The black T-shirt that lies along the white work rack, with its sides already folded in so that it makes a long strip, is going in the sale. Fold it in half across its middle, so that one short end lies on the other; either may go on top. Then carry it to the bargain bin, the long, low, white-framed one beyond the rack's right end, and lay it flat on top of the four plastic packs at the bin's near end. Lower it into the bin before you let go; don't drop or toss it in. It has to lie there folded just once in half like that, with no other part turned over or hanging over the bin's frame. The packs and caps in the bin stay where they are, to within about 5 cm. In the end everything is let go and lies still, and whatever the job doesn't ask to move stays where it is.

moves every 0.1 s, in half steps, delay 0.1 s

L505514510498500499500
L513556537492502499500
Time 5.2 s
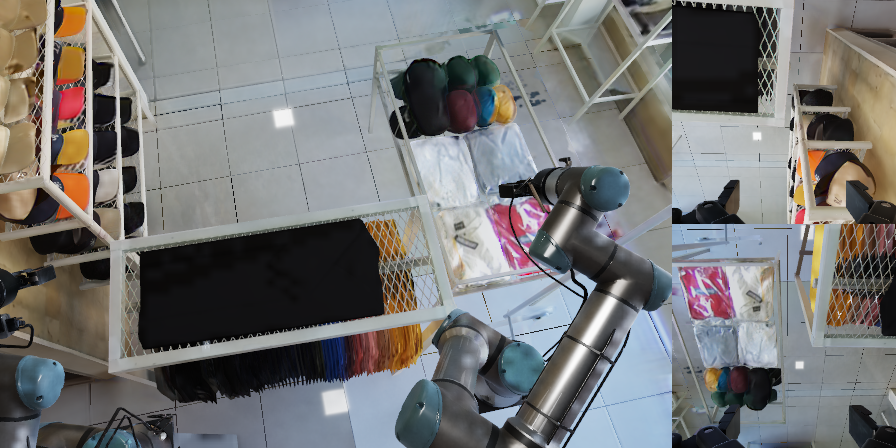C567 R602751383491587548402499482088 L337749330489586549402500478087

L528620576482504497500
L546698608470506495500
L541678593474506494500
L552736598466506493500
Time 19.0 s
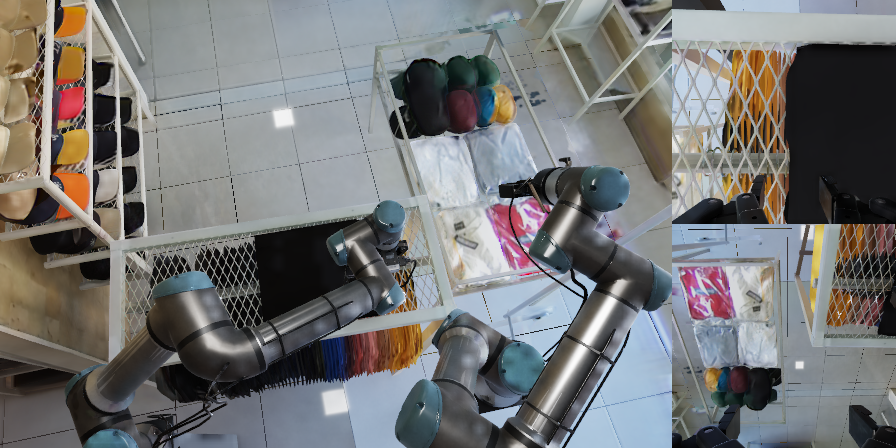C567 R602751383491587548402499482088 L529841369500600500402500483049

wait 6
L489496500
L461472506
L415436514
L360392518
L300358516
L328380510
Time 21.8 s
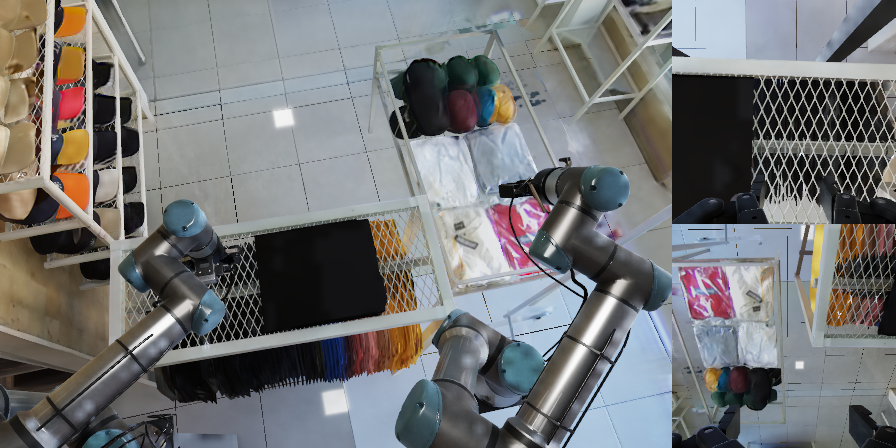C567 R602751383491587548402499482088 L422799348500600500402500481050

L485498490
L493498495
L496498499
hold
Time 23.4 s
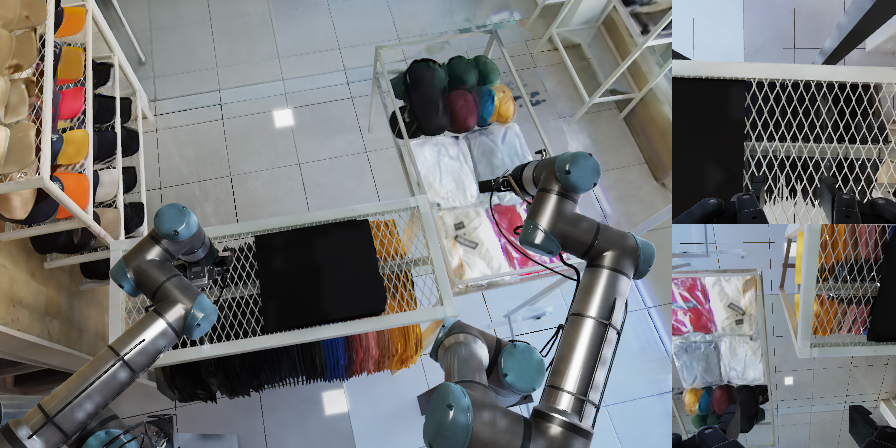C567 R592767390485592537402491483088 L419798347500600500402500481050

R323714519461502502500
R351676506468502500500
R322706482465502495500
R367654478474502494500
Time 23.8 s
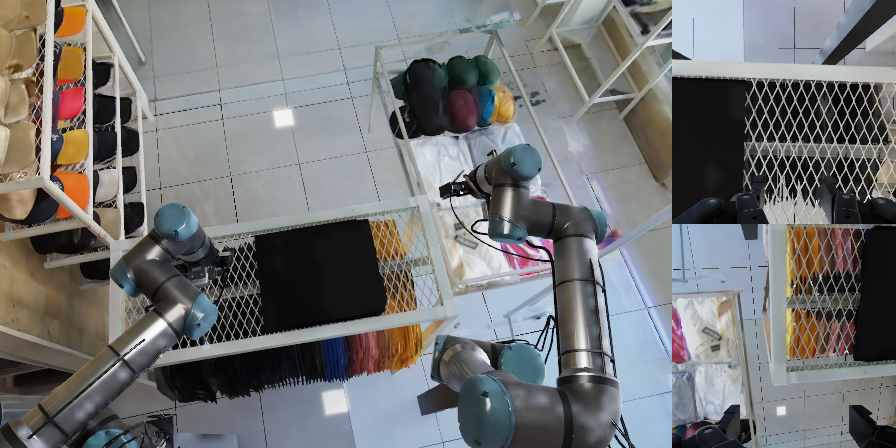C567 R572792394483596522402486485088 L419798347500600500402500481050

R341684451471502491500
R325708421471502486500
R356670429477502487500
R350686401479502483500
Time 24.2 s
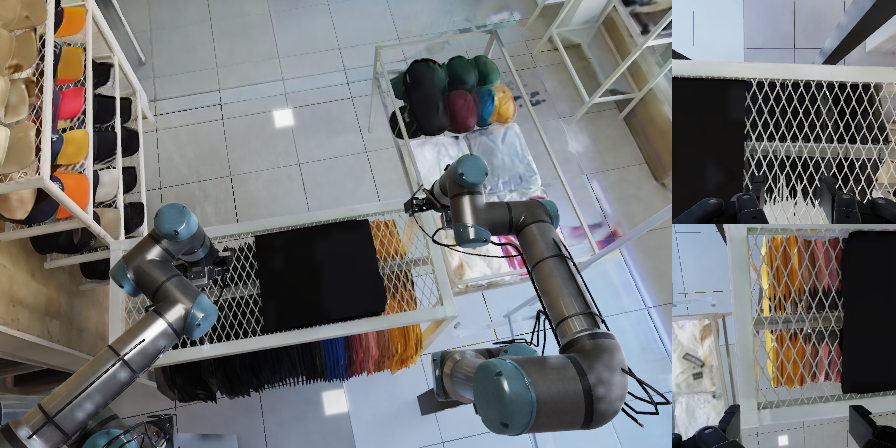C567 R555811390486598512402488488088 L419798347500600500402500481050

R359684383479502481500
R392644402485500483500
R402640393488500482500
R422620399491500484500
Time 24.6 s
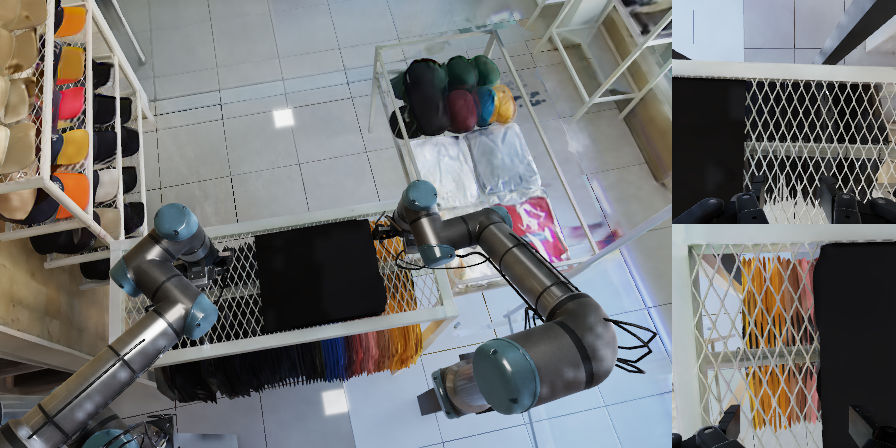C567 R539832378493600503401494489088 L419798347500600500402500481050

R439598414494500487500
R458568436495500492500
R477542461498500495500
R487522478
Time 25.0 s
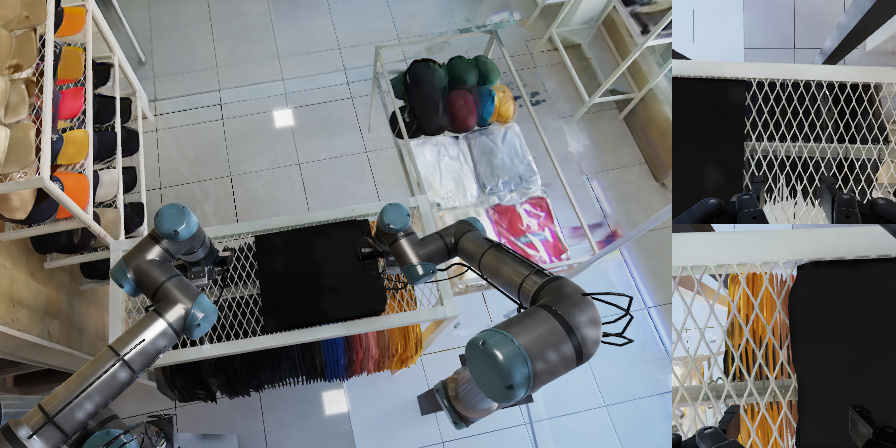C567 R531844368499600500401499489088 L419798347500600500402500481050

R494512489
R498506495
R499504497
hold
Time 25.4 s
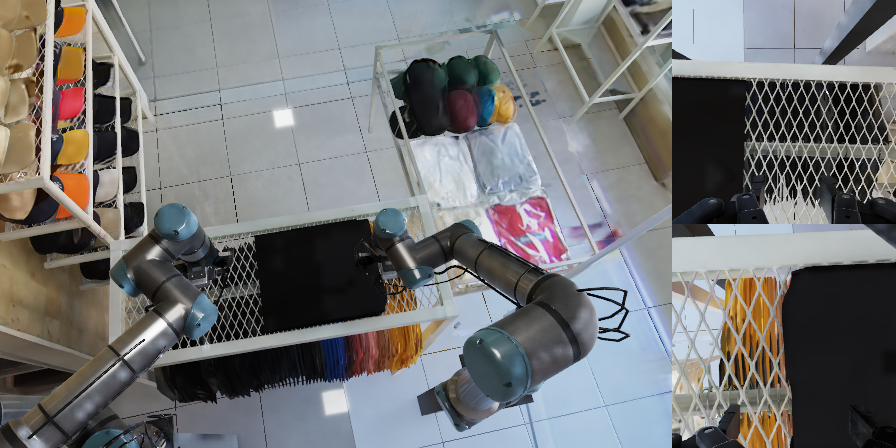C567 R530846366500600500401500489088 L419798347500600500402500481050

hold
hold
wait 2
R499504502500500500460
R501510503500500500460
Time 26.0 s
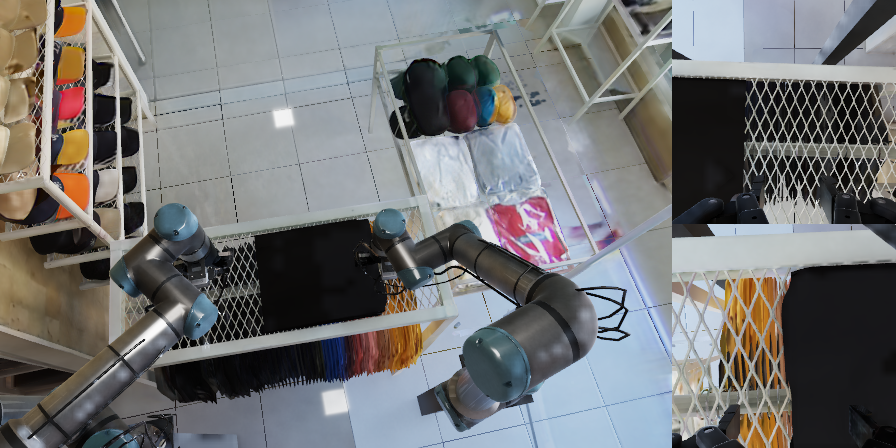C567 R529847366500600500401500489088 L419798347500600500402500481050

R500514504500500500460
R500518504
R500518504500500500470
R500518504500500500486
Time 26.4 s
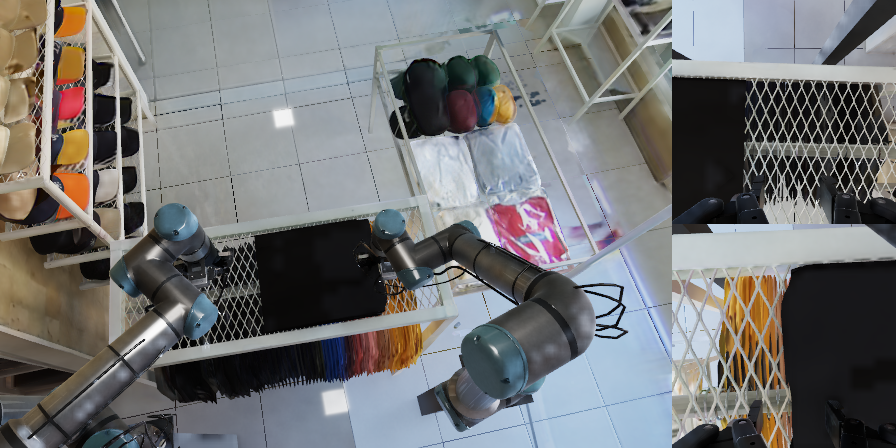C567 R529848366500600500401500489051 L419798347500600500402500481050

R500516504500500500493
R500514504500500500493
R501512503
R501512503
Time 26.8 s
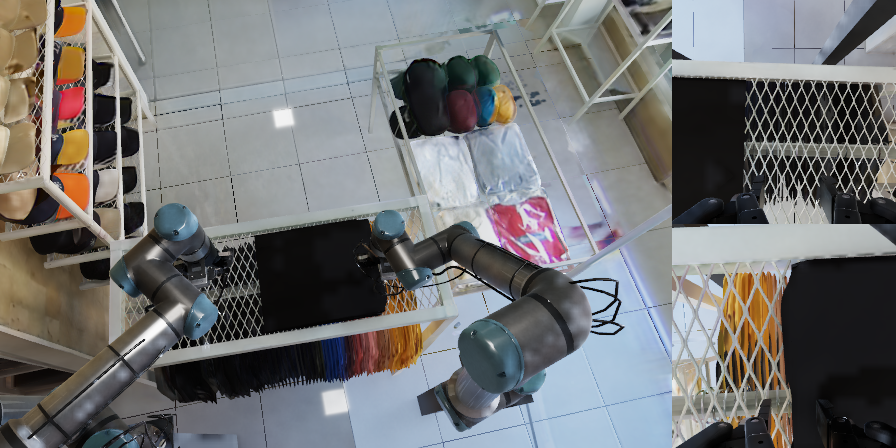C567 R529850366500600500401500489041 L419798347500600500402500481050

R501510503
R501510503
R501508503
R501508503
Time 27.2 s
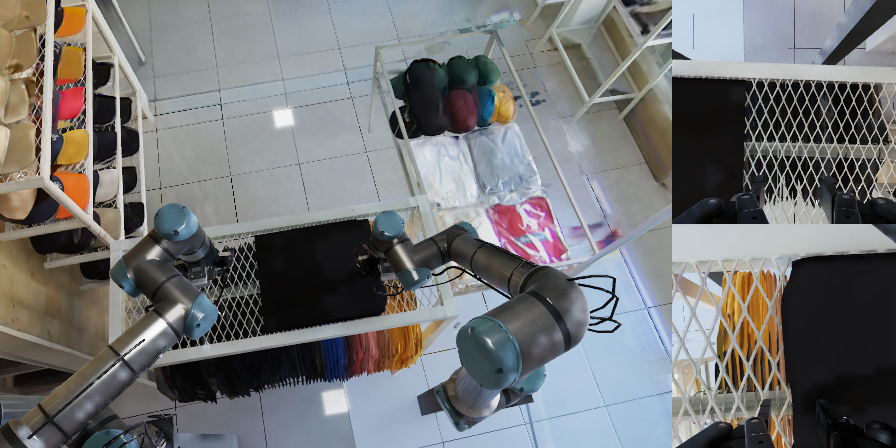C567 R529851367500600500401500489041 L419798347500600500402500481050

R501508503
R501508503
R501508503
R501508503
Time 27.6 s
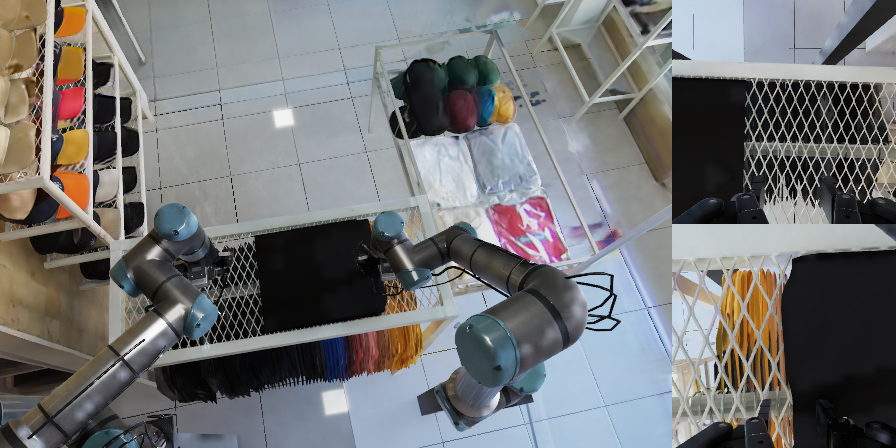C567 R529852367500600500401500489041 L419798347500600500402500481050

R500508504
R500508504
R501508503
R501506503
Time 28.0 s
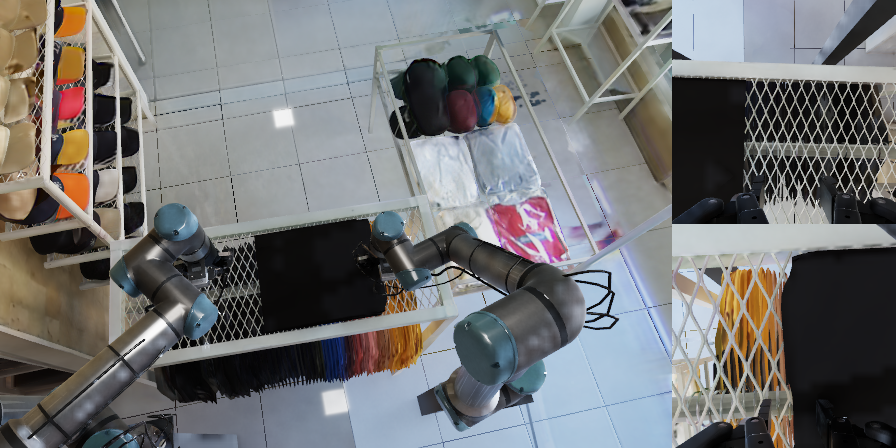C567 R529853367500600500401500489041 L419798347500600500402500481050

R501504503
hold
hold
hold
R502500501500500500460
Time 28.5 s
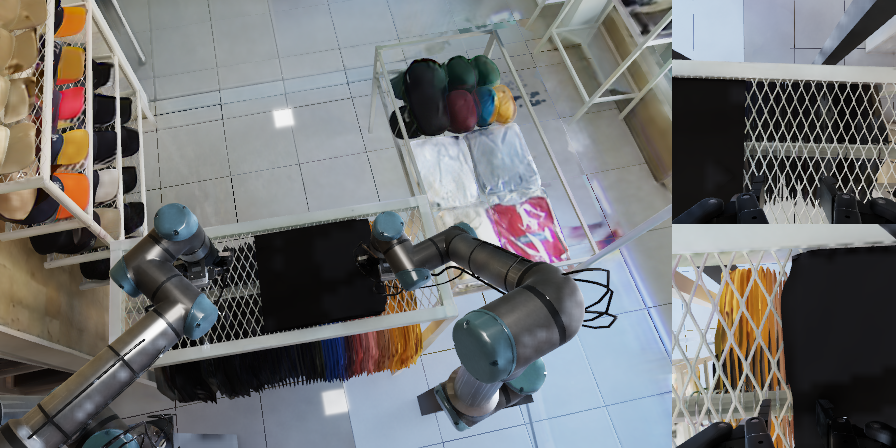C567 R529854367500600500401500489041 L419798347500600500402500481050

R502500501500500500460
R502500501500500500460
R502500501500500500461
R503500499498500499476
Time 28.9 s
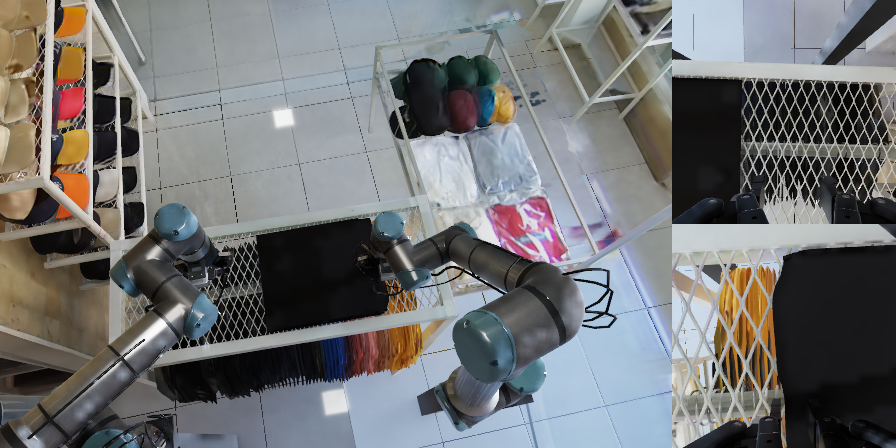C567 R529853368500600501401500489016 L419798347500600500402500481050

R506496496498500499485
R505496498498500499485
R505498498498500499488
R503486499500500496490
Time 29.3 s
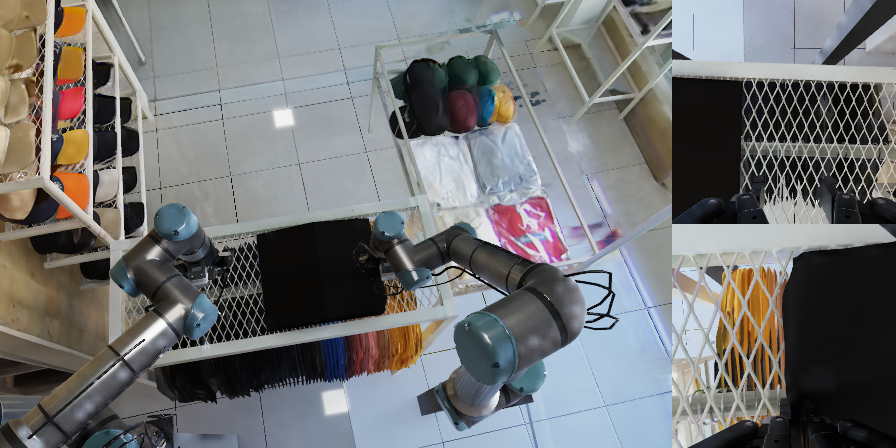C567 R530853367500600500401500489011 L419798347500600500402500481050

R501474498501500492490
R498462499501500487490
R496454500501500486490
R495450502502500484490
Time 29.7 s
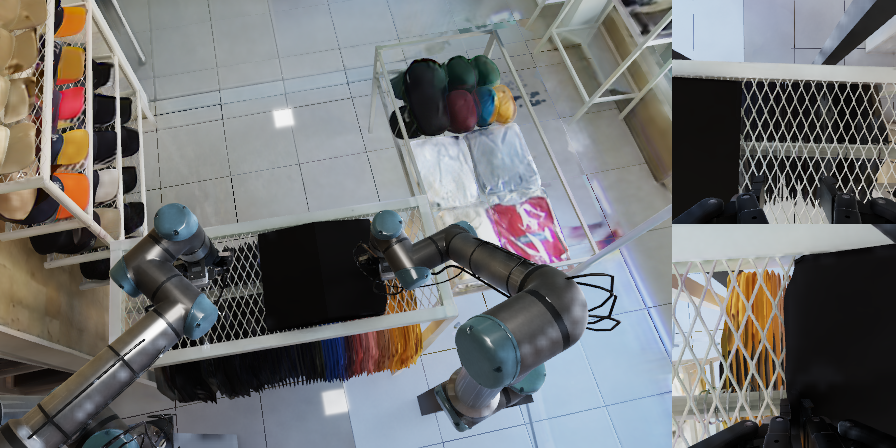C567 R530851367503600500401503489011 L419798347500600500402500481050

R495448502502500484490
R495448502503500482490
R496454500503500486490
R497466501502500490490
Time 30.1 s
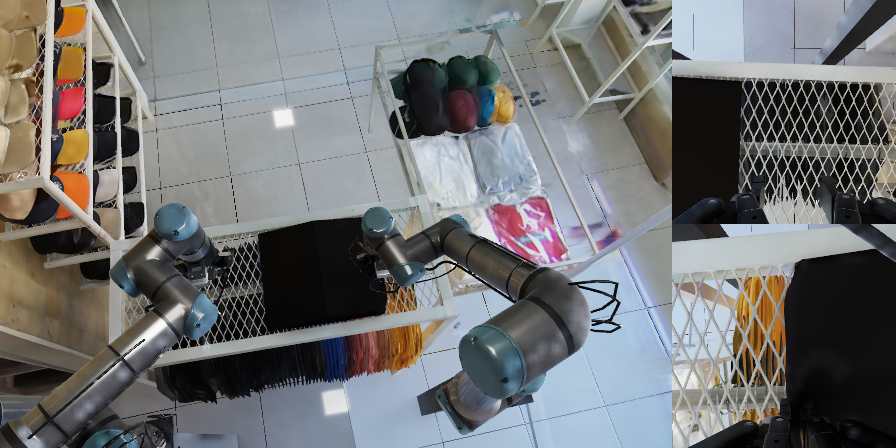C567 R530845367510599500401510489010 L419798347500600500402500481050

R497476501502500494490
R497486501
R497492501
R499494502
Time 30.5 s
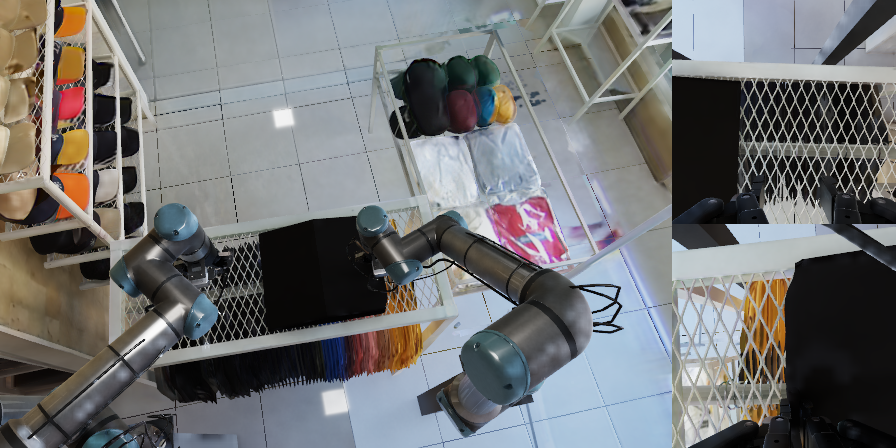C567 R529842367513599501402513489010 L419798347500600500402500481050

R499496502
R499496502
hold
hold
hold
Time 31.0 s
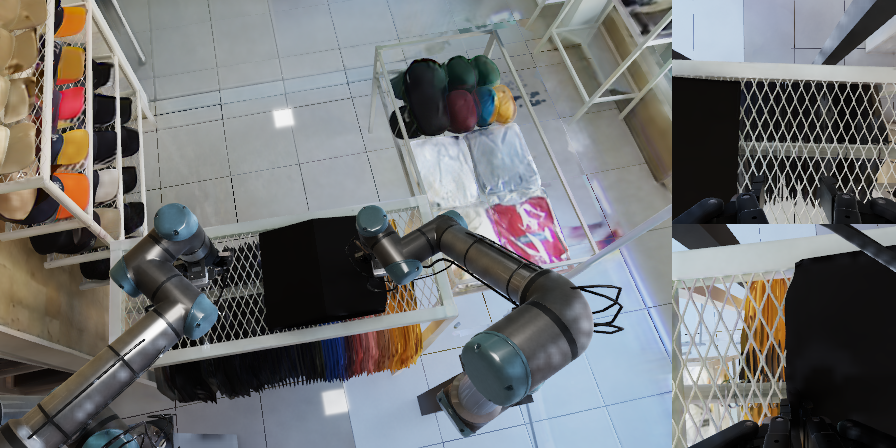C567 R529842367513599501402514489010 L419798347500600500402500481050

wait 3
R508490512501500496490
R535460542504502491490
R577410584508502480490
R629350626512502468490
R617366608511502472490
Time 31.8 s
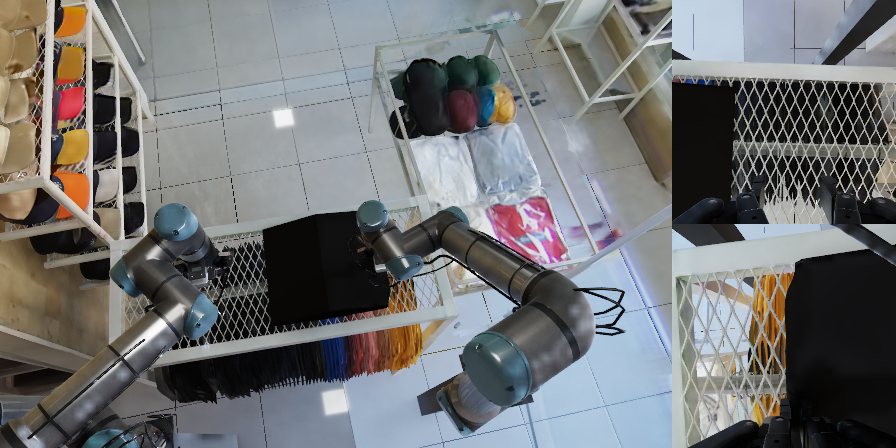C567 R533837372517598503402517490010 L419798347500600500402500481050

R662316623512502464490
R627358588507502471490
R675304596506502462491
R638346569505502470491
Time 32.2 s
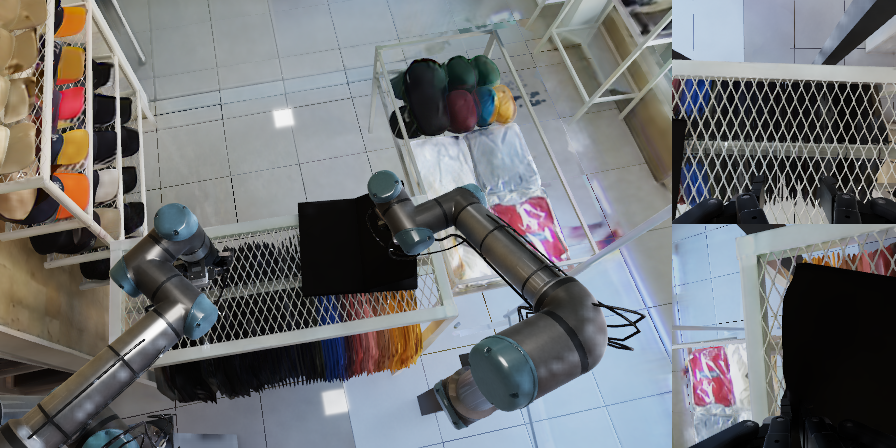C567 R551816387532595508406532492010 L419798347500600500402500481050

R686290568505502461491
R645336546503502469491
R689286539501502460491
R646334523499502470491
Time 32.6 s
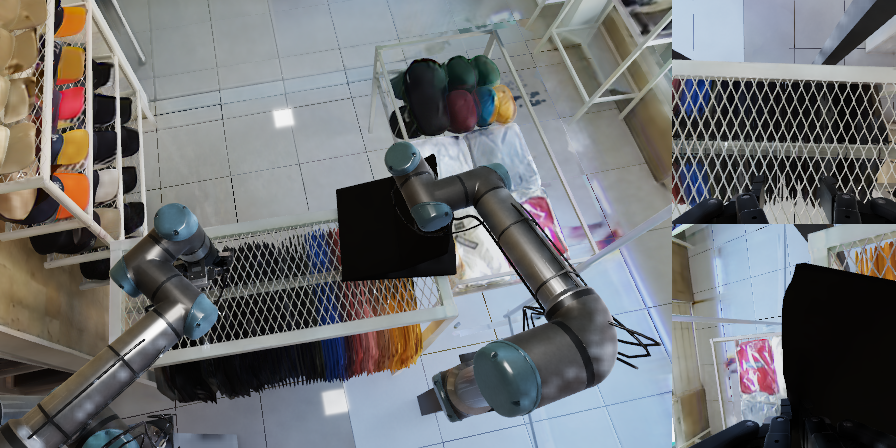C567 R569796394544590509411544493010 L419798347500600500402500481050

R677294509497504463491
R635344501498504471491
R653320489495504468491
R649322477495504468491
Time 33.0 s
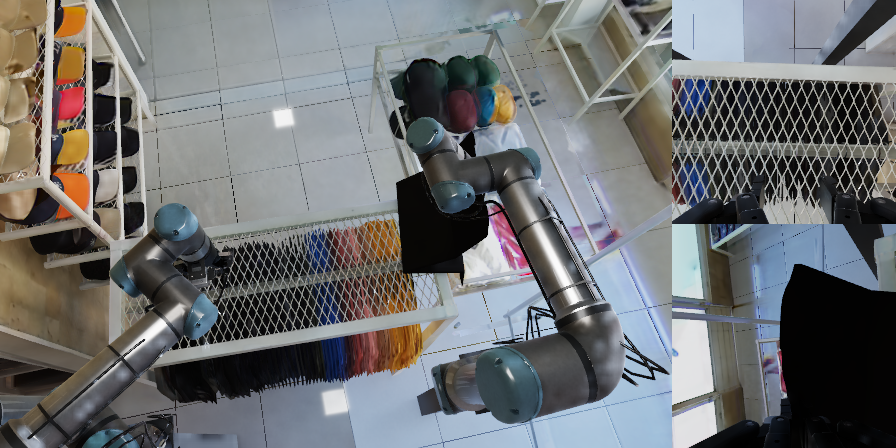C567 R590772396557582508418558494010 L419798347500600500402500481050

R628342475496504473491
R592384478497504480491
R558428484496502488491
R531462491498502493491
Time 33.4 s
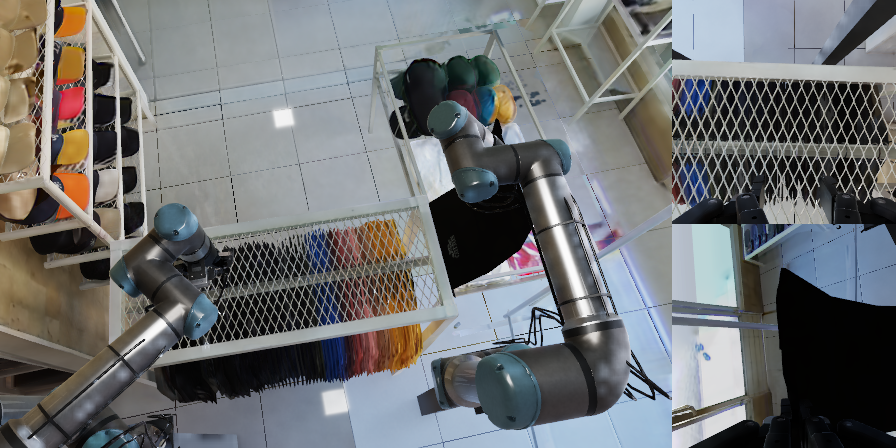C567 R603756394565576506424565494009 L419798347500600500402500481050

R517482496
R507492498
R504496500
hold
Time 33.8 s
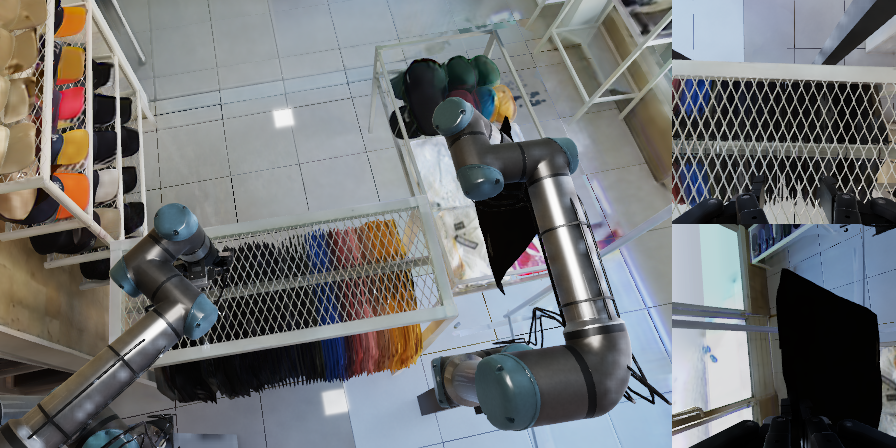C567 R605753393567574505426567494009 L419798347500600500402500481050

hold
hold
hold
hold
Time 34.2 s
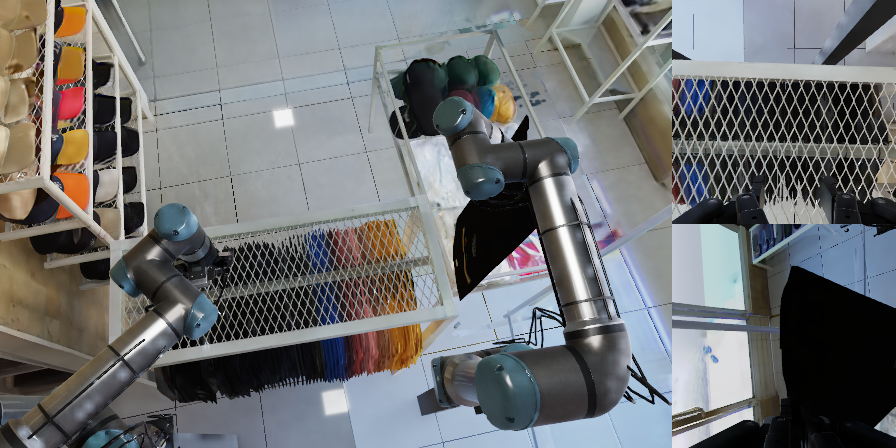C567 R606752393567574505426567495009 L419798347500600500402500481050

hold
hold
hold
hold
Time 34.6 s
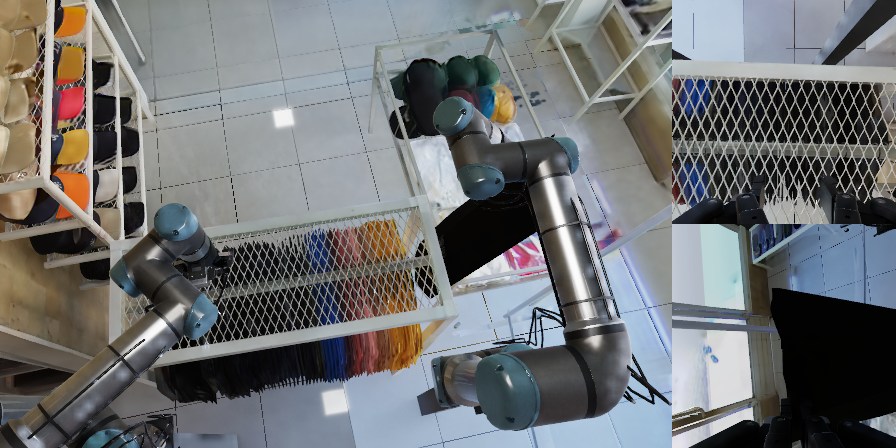C567 R606752393567574505426567495009 L419798347500600500402500481050

hold
hold
hold
hold
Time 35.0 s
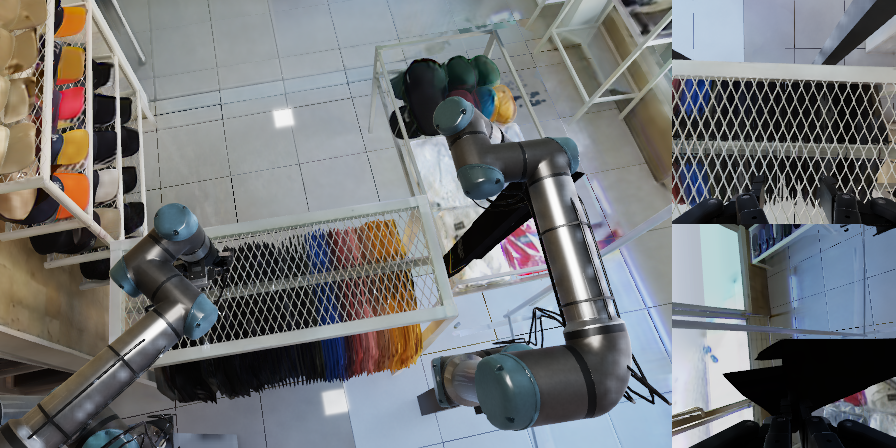C567 R606752393567574505426567495009 L419798347500600500402500481050

hold
hold
hold
hold
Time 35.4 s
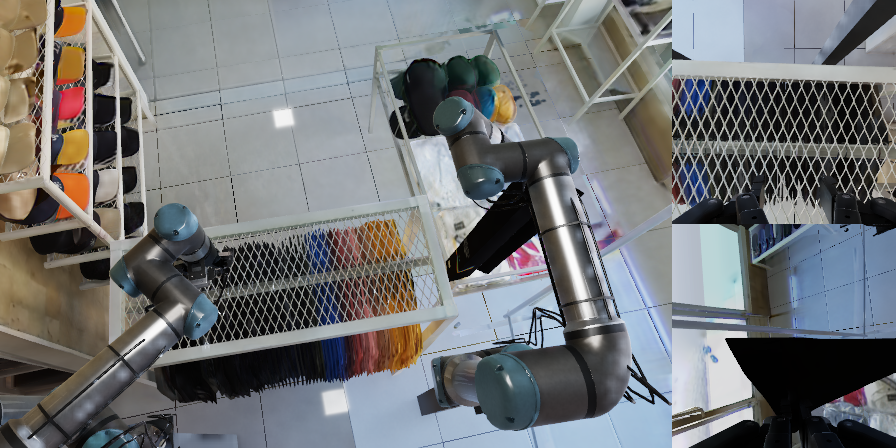C567 R606752393567574505426567495009 L419798347500600500402500481050

hold
hold
hold
hold
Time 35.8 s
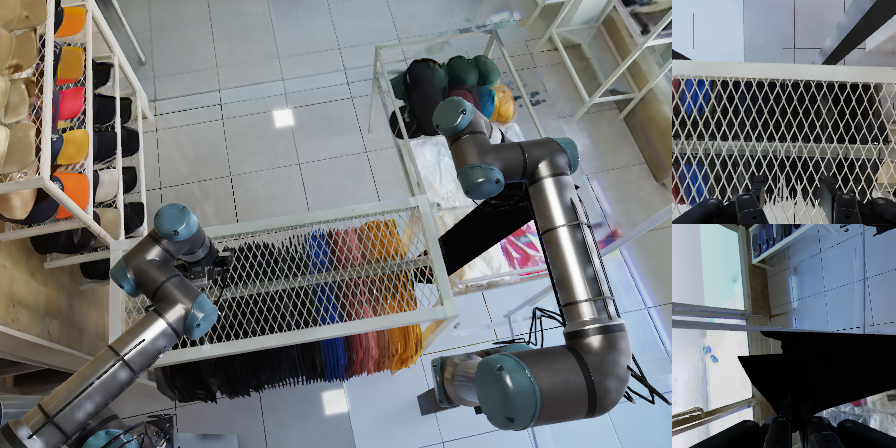C567 R606752393567574505426567495009 L419798347500600500402500481050

hold
hold
hold
hold
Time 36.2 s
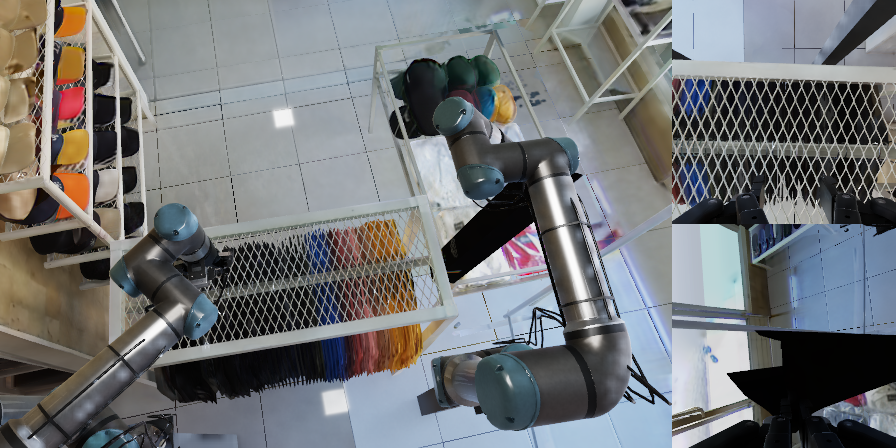C567 R606752393567574505426567495009 L419798347500600500402500481050

hold
hold
hold
hold
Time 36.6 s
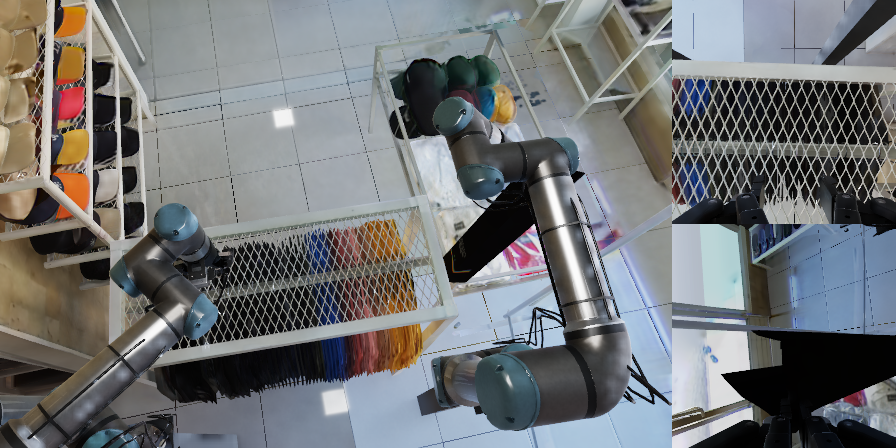C567 R606752393567574505426567495009 L419798347500600500402500481050

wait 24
L494498500500498500500
L476492501497498497500
L447482505492498493500
L412468506489498485500
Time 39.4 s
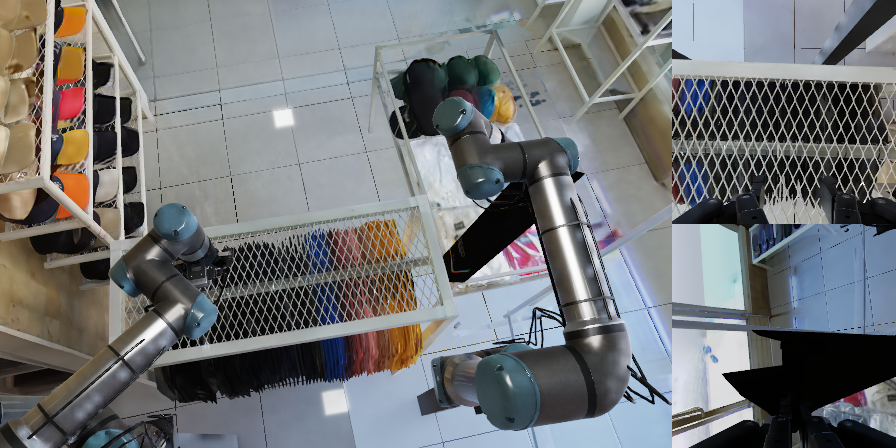C567 R606752393567574505426567495009 L419798347500600499402500481050

L377450508486498480500
L347436502486498471500
L322420495487498463500
L303406483491496456500
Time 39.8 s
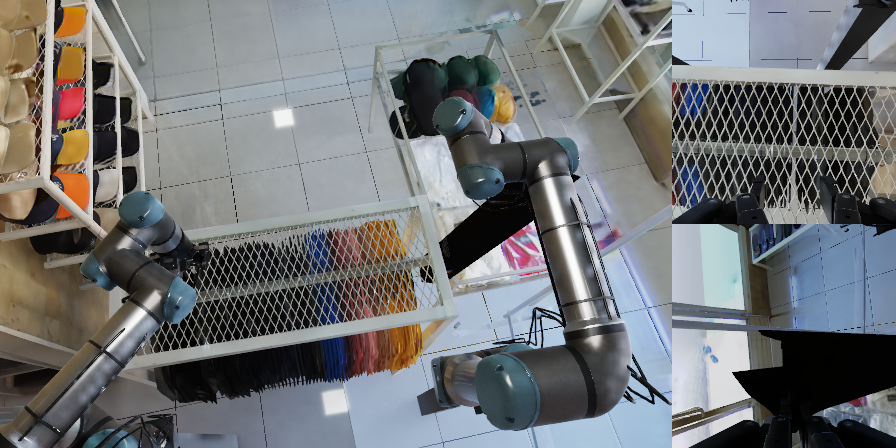C567 R606752393567574505426567495009 L405793347508599494402507480050

L292392472496496449500
L289380458504494446500
L289372446513492445500
L297366436524490445500
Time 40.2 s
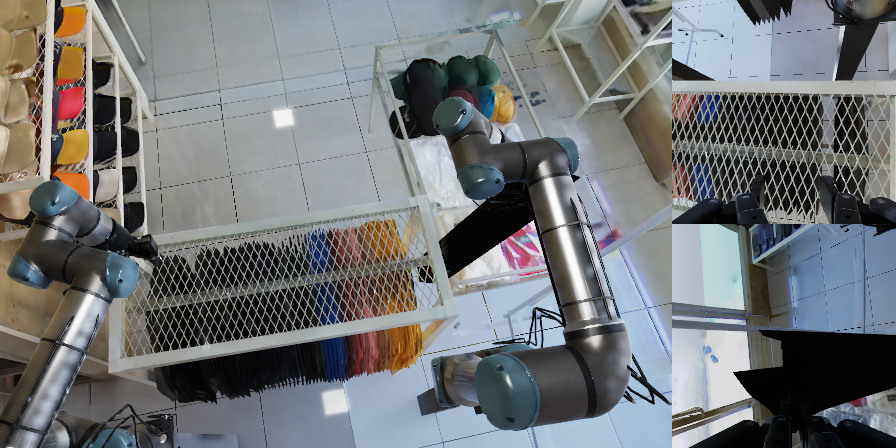C567 R606752393567574505426567495009 L381782345528596491406525478050

L307362427531488448500
L325362421538488453500
L343366419542486458500
L363376423544486465500
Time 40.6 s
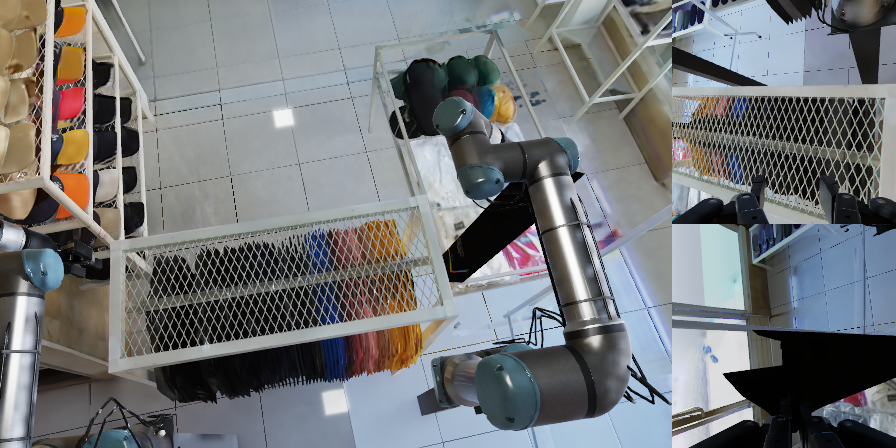C567 R606752393567574505426567495009 L357766337548587503415548478050

L384390429542486474500
L409408441538488480500
L434432455528490488500
L459456469518492492500
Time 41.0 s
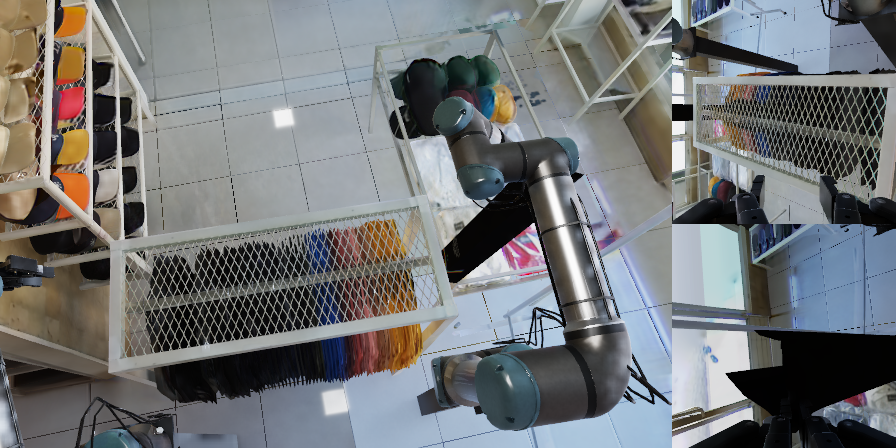C567 R606752393567574505426567495009 L343752328558579520423561483050

L477474482510496495500
L489486489505498498500
L495492496
L497494497
